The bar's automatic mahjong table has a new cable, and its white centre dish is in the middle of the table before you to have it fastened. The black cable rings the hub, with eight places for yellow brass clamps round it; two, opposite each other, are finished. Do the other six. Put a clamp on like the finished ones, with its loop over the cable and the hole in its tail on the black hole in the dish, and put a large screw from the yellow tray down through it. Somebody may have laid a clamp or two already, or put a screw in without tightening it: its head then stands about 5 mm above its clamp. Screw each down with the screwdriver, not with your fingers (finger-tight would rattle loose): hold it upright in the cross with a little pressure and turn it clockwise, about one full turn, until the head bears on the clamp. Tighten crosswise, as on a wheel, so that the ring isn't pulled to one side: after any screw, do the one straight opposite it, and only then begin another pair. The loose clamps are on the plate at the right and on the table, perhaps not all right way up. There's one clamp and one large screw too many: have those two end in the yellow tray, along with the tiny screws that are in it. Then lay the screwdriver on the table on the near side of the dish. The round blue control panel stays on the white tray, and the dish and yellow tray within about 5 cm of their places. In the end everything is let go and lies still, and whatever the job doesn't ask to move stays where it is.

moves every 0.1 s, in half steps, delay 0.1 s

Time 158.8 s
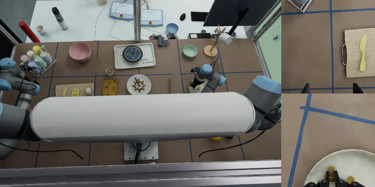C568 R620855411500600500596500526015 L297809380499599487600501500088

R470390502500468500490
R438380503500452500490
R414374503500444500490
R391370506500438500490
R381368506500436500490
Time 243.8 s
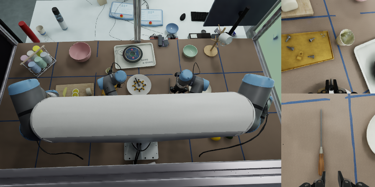C568 R573827383500600500600500495030 L459826410487593535524468592012

hold
hold
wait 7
L506504498500500496490
L523516497497494488490
L545534493491488475490
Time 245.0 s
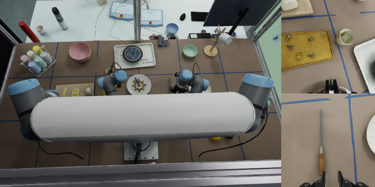C568 R573827383500600500600500495030 L460826410488593535524468592012

L571552489485480461490
L595564483479476446490
L612570477472470436490
L620568470466470432490
L615562463462470432490
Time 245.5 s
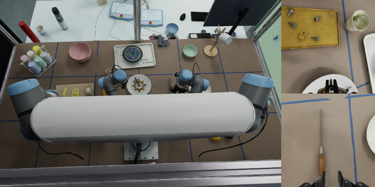C568 R573827383500600500600500495030 L473835408508596526505474596012

L604552459459474435490
L588538457459478441490
L570526461464482452490
L549516468471488464490
L530508478482492478490
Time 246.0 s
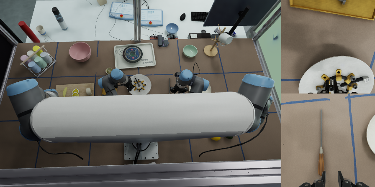C568 R573827383500600500600500495030 L487842402535593509488494599012

L518504486488496488490
L510500493495498493490
L506498498
L504498498
L502498499
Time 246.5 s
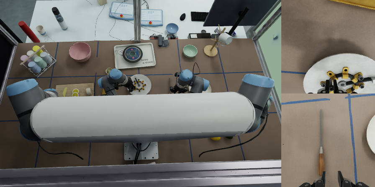C568 R573827383500600500600500495030 L489843400540592506486500599012

L502498499
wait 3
L500504500
L500508500
L500510500
L500512500
L502512499
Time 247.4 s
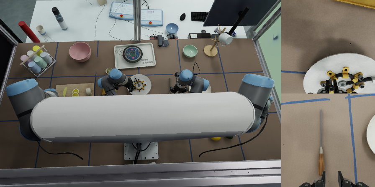C568 R573827383500600500600500495030 L489844400540591506486500599012

L502512499
L502512499
L502512499
L501512497
L501510497
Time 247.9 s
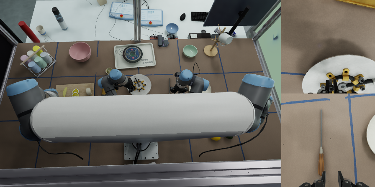C568 R573827383500600500600500495030 L489845401540591506486500599012

L501510497
L501510497
L502510499
L502510499
L502510499
